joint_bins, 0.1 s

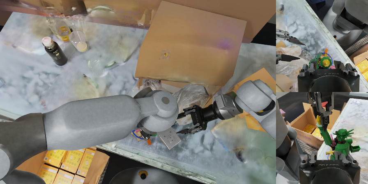R joints 15 15 -48 118 50 -29 -69, 307 -114 338, -14 71 -69, 99 13 -7, 49. L joints -77 -74 89 -114 -57 17 63, 283 -27 369, 0 -7 -100, -55 83 -6, 50. Camera 151 36 1158, 34 -1 -94, -4 -100 0

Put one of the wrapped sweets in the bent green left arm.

134 138 127 123 116 128 121 128 130 129 126 128 130 130 129 126
